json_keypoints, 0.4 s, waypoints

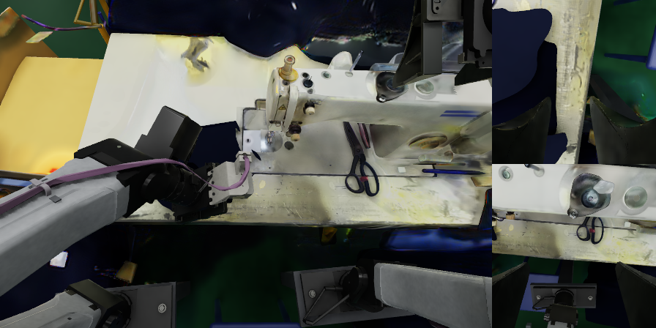R 272 -269 316, 46 1 -89, 1 -100 -1, 87. L 182 55 47, -4 -52 -85, -100 -4 7, 40. Camera 60 3 564, 38 -7 -92, -8 -100 4
{"right": {"points": [216.6, -270.3, 422.7, 271.4, -215.5, 316.6, 272.1, -322.5, 315.6]}, "left": {"points": [187.1, 117.7, 149.5, 152.3, 53.5, 49.6, 212.1, 55.9, 45.3]}}

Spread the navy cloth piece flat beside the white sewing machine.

{"right": {"points": [216.6, -270.2, 422.8, 271.5, -215.4, 316.7, 272.2, -322.4, 315.8]}, "left": {"points": [198.5, 189.0, 171.4, 154.6, 135.2, 69.1, 212.8, 121.6, 68.7]}}
